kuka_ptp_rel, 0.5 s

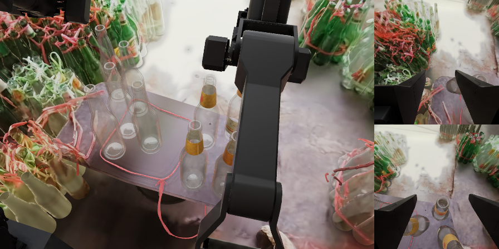R joints 4 95 97 -45 0 0, 459 -195 285, 73 6 -68, 8 -100 0, 86. L joints 4 108 116 -54 0 -1, 501 263 282, 68 4 -73, 7 -100 1, 48. Camera -13 -195 696, 55 16 -82, 29 -96 0

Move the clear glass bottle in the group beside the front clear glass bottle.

R: PTP_REL {A1 -0.05, A2 0.07, A3 0.19, A4 -0.12, A5 -0.07, A6 -0.02}
L: PTP_REL {A1 -4.66, A2 -2.82, A3 -3.30, A4 0.49, A5 -0.80, A6 -0.61}
